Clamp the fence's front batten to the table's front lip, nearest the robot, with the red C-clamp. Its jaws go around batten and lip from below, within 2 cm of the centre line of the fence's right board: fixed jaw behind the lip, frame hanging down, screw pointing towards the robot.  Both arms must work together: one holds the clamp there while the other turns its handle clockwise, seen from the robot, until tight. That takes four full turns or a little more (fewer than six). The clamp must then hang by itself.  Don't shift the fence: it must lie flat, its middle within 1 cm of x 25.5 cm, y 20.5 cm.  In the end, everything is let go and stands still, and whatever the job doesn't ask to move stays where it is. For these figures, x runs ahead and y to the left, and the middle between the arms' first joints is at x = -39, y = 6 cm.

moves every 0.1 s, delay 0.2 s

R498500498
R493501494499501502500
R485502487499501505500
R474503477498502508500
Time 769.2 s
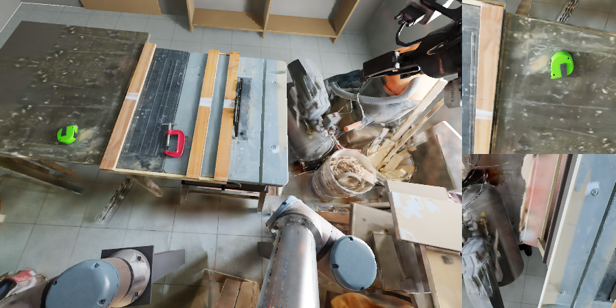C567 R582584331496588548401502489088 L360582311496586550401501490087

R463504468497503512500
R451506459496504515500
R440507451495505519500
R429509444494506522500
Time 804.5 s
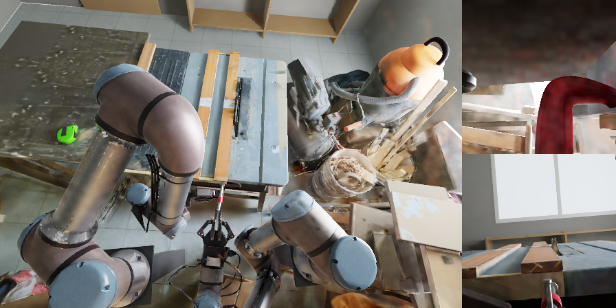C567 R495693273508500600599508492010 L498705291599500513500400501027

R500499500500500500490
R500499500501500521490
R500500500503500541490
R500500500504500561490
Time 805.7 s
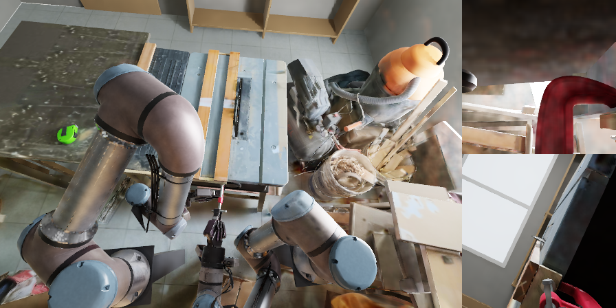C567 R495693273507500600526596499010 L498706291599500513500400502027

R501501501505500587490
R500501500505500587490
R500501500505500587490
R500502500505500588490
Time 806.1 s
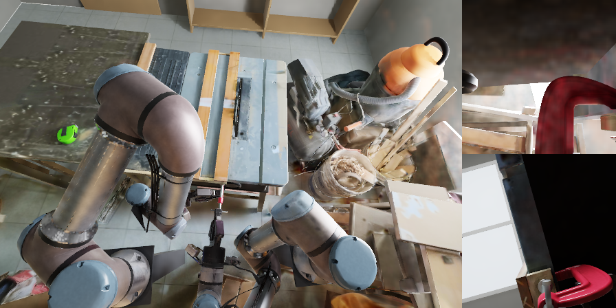C567 R495693274507499600457590504010 L498706291599501513500400502027

R500502500505500588490
R500502500505500589490 L500498499
R500501501505500589490 L500498499
R500501501505500589490 L500498498
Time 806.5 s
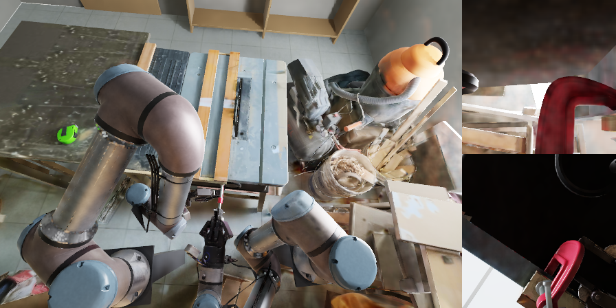C567 R495693274508499600409540507010 L498706291599501513500400502027

R500501501505500589490 L500498498
R500501501506500590490 L501498498
R499501500506500590490 L501498498
R499501500506500590490 L501498498
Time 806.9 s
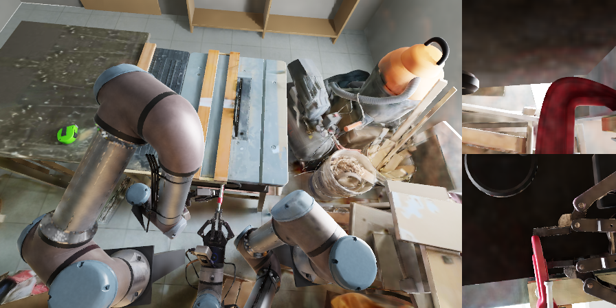C567 R495693274508500600405471508010 L498706291599501513500400502027

R500501500506500591490 L501498499
R500501500506500591490 L500498499
R500501500506500592490 L500498499
R500500500506500592490 L500498499
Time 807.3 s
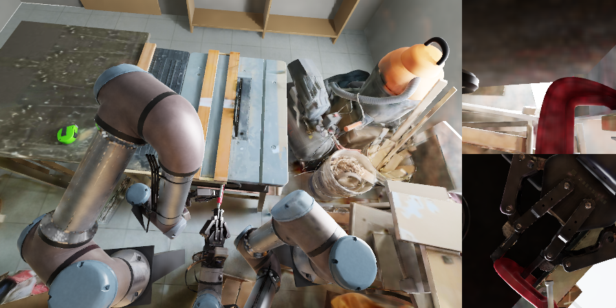C567 R495693274508500600453412504010 L498706291599501513500400502027

R500500500506500593490
R500500500506500593490
R500500500507500594490
R500500500507500594490
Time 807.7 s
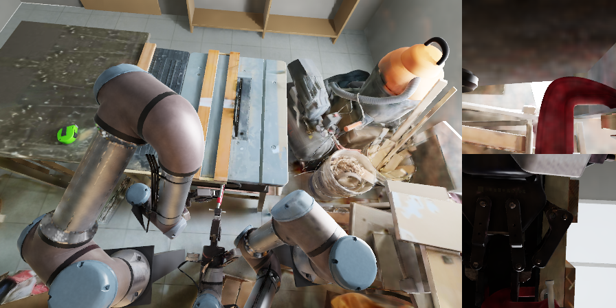C567 R495693274508500600521402499010 L498706290599501513500400502027

R500500500507500595490
R500500500507500595490
R500500501506500596490
R500500501506500597490
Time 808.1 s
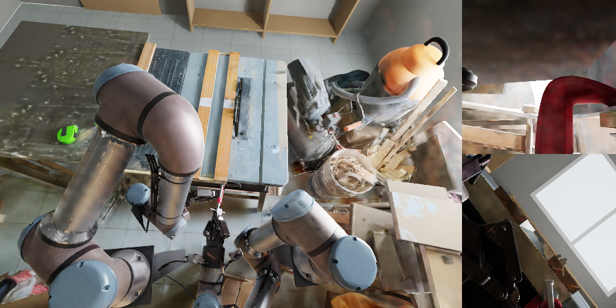C567 R495693274508500600573432494010 L498705290599501512500400502027

R500500500506500597490
R501500500506500598490
R501500500506500598490
R501500500506500599490
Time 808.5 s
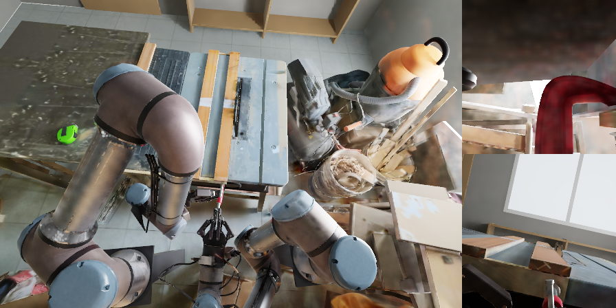C567 R495693274507500600600496493010 L498705290599500512500400502027

R501500500506500599490
R501501500506500599490
R500501500506500600490
R500501500506500600490
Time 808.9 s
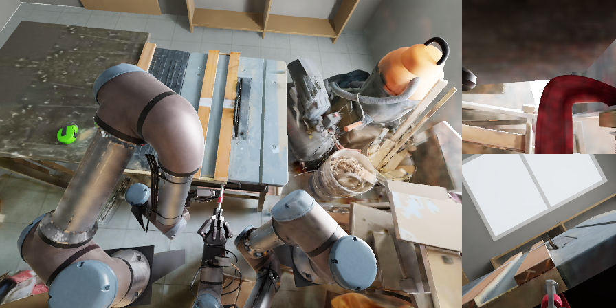C567 R495693274507500600573568495010 L498705290599500512500400502027

R500501500506500601490
R500501500506500601490
R500501500506500601490
R500501500506500602490
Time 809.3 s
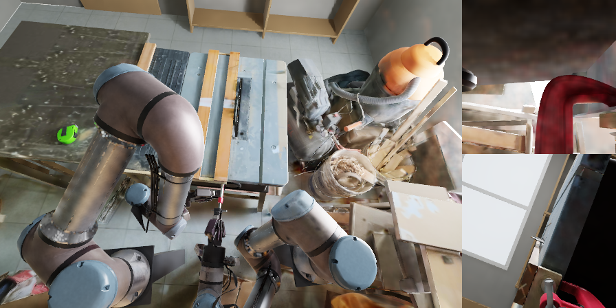C567 R495693274507499600520598499010 L498705290599501513500400502027

R500502500506500602490
R500502500505500602490
R500502500506500603490
R500501500506500603490
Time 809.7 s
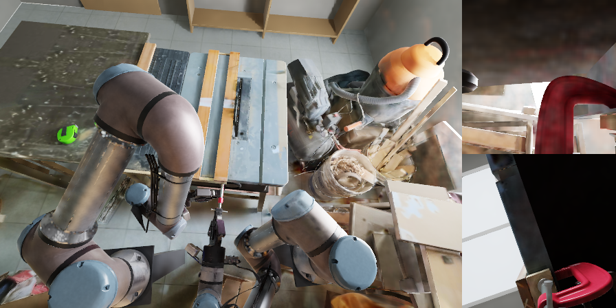C567 R495693274507499600451587504010 L498706291599501513500400502027

R500501500506500603490 L501498499
R500501500506500603490 L501498499
R500501500506500604490 L501498499
R499501501506499604490 L501498499
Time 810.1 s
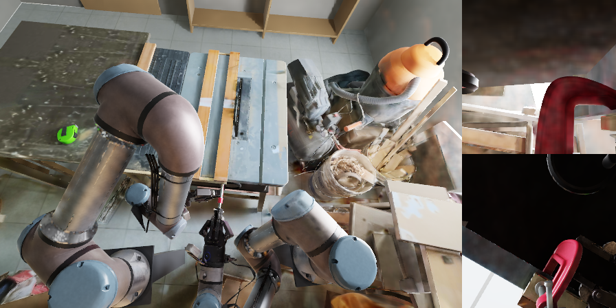C567 R495693274508499600406534508010 L498706291599501513500400502027

R499501501506499605490 L501498499
R499501501506499605490 L501498499
R499501500507499605490 L501498499
R499501500507500605490 L502498499
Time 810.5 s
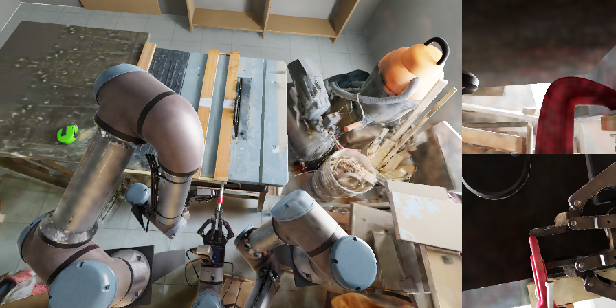C567 R496693274508500600407465507010 L497706291599501513500400502027

R499501500507500606490 L502498498
R500501500506500586490 L502498499
R500501500504500566490 L501498499
R500501500503500546490
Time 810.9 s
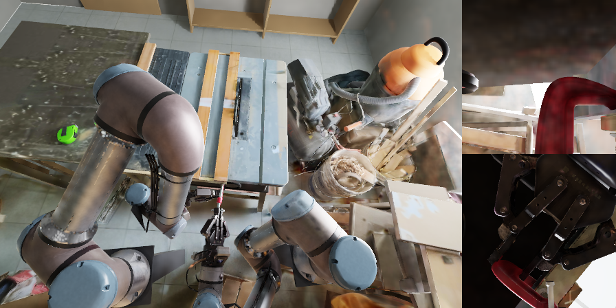C567 R495693274508500600451413504010 L498706291599501513500400502027

R500501500502500527490
R500501500501500514490
R500501500500500504540
R500501500500500499540
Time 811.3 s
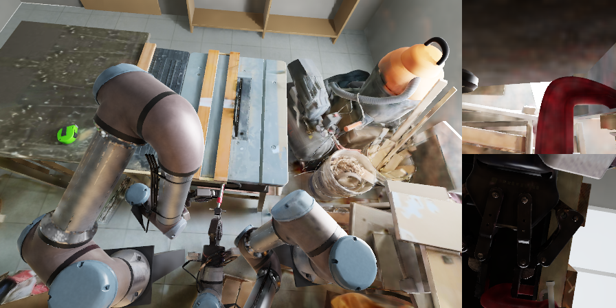C567 R495693274508500600487401501010 L498706291599501513500400502027

R500501500498500478540
R500501500497500458540
R500500500496500440540
R500500500495500428540
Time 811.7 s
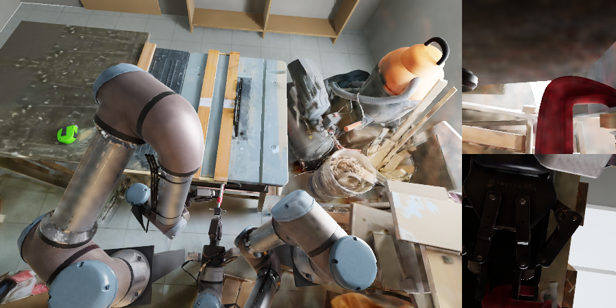C567 R495693274508500600473404502038 L498705290599501513500400502027

R500500500495500422540
R500500500495500419538
R500500500495500418535
R500500500495500417524
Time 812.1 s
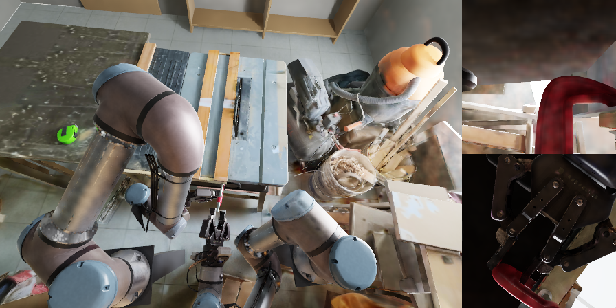C567 R495693274508500600428431506063 L498705290599501512500400502027

R500500500495500417510
R500500500494500417500
R500500500494500417500
R500500500494500417500
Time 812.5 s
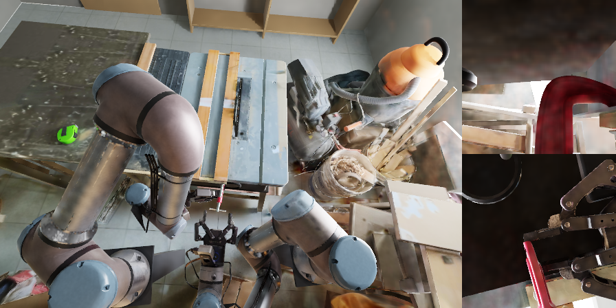C567 R495693274507500600400493507088 L498705290599501512500400502027

R500500500494500417500
R501500500495500417500
R501500500495500417500
R501500500495500417500
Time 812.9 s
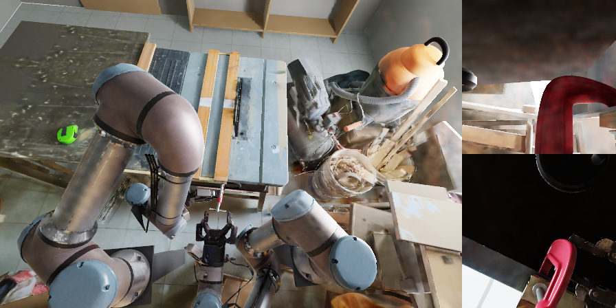C567 R495693274507500600419559506088 L498705290599501512500400502027

R501500500495500417500
R500500500495500417500
R500500500495500416500
R500500500495500416500
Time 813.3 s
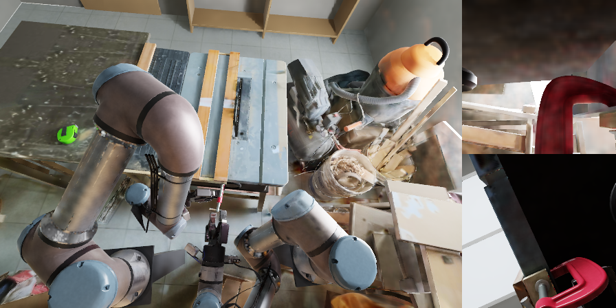C567 R495693274507500600475597501088 L498705290599501512500400502027

R500500500495500416500
R501500500495500417500
R501500500495500417500
R501500500495500417500
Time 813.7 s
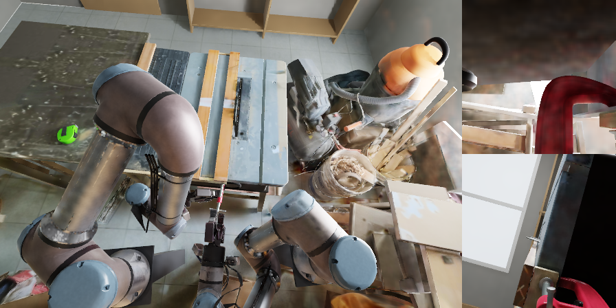C567 R495693274507500600543590497088 L498705290599501512500400502027

R501500500495500417500
R500500499495500416500
R500500499495500416500
R500500499495500416500
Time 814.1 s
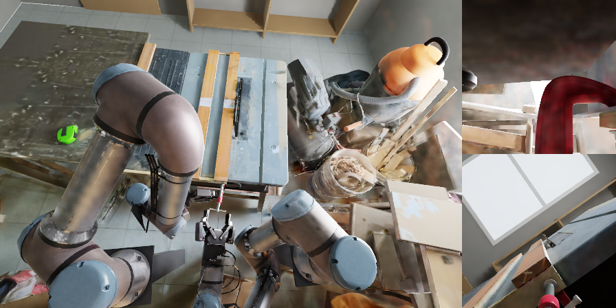C567 R495693274507501600591542493088 L498705290599501512500400502027

R500500500495500416500
R500500500495500417500
R500500500495500417500
R500500500495500417500
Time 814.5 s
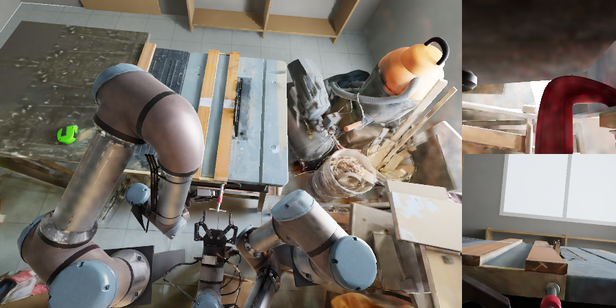C567 R495693274508501600596473493088 L498705290599501512500400502027

R500500500495500417500
R500500500495500416500
R500500500495500416500
R500500500495500416500
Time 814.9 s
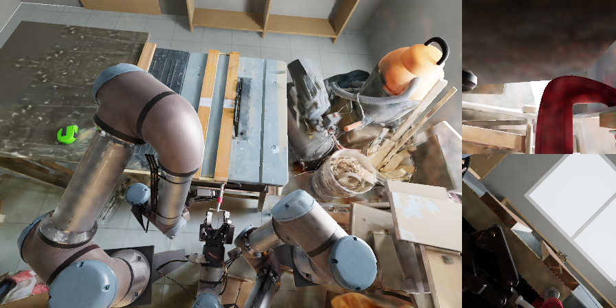C567 R495693274508500600557418496088 L498705290599501512500400502027

R500500500495500417500
R500500500495500417500
R500500500494500417500
R500501500494500417500
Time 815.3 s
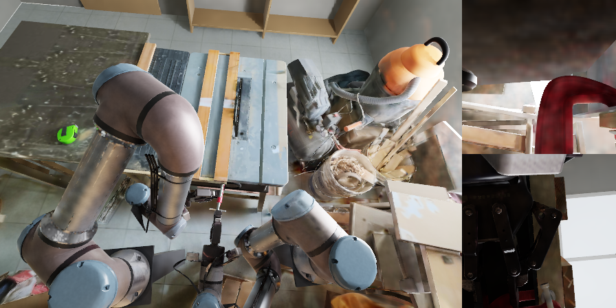C567 R495693274508500600491400500088 L498705290599501512500400502027

R500501500494500417500
R500500499494500417500
R500500499494500416500
R501500500494500416500
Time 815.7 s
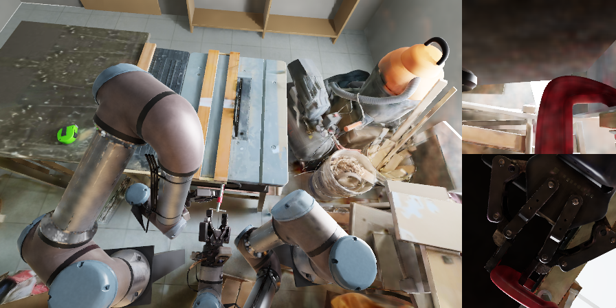C567 R495693274508500600430429505088 L498705290599501512500400502027

R501500500494500416500
R501500500495500416500
R500500500495500416500
R500500500495500416500
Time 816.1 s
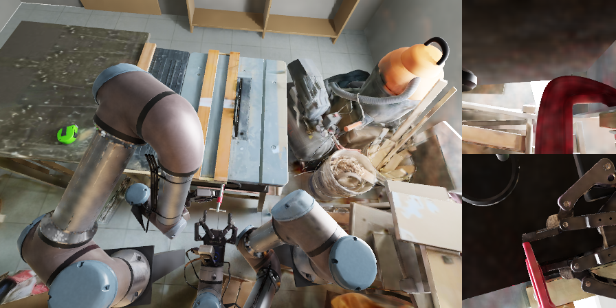C567 R495693274508500600401491508088 L498705290599501512500400502027

R500500500495500416460
R500500500495500416460
R500500500495500417460
R501500500495500417490
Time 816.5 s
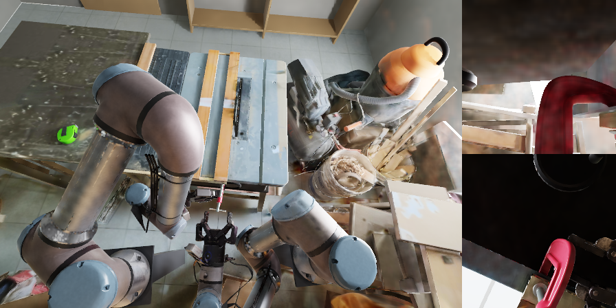C567 R495693274507500600418557506088 L498705290599501512500400502027

R501500500495500417460
R501500500495500417460
R501500500496500436460
R500500500497501456460
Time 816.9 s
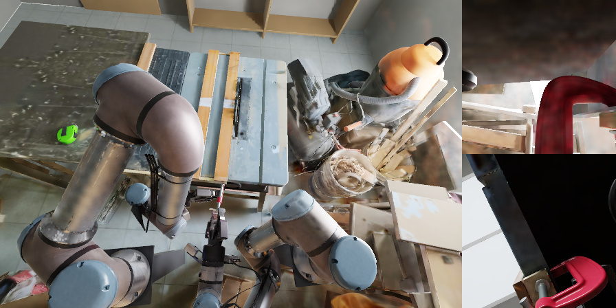C567 R495693274507500600473596502048 L498705290599501512500400502027

R500500499498501475460
R500500499499501487469
R500500499500500494484
R500501499500500498490
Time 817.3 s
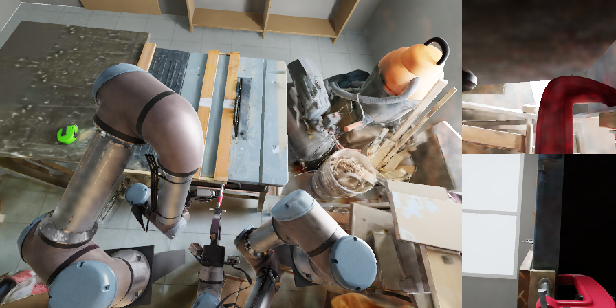C567 R495693274507500600509600499010 L498706291599501513501400502027

R500501500500500499490
R500501500500500499490
hold
hold
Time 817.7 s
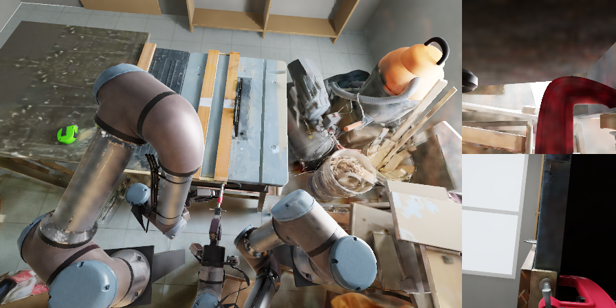C567 R495693274508500600511599499010 L498706291599501513500400502027

R500501500501500520490
R500501500503500541490
R500501500504500561490
R500501500505500574490
R500500500505500581490
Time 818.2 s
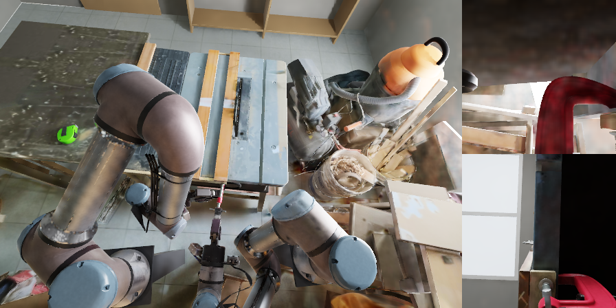C567 R495693274508500600484599502010 L498706291599501513500400502027

R500500500505500584490
R500500500505500585490
R500500500505500586490
R500500500505500586490
